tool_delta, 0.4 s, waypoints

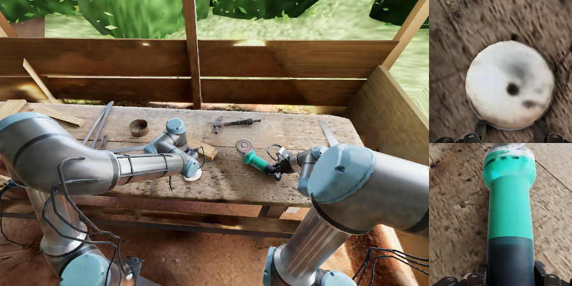R 282 862 538, -39 87 31, 62 0 79, 52. L -160 880 573, 0 100 0, -59 0 -81, 56. Camera 890, 0 77 64, 100 0 0

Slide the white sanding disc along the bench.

R500500500499501501460 L535500500500500498499
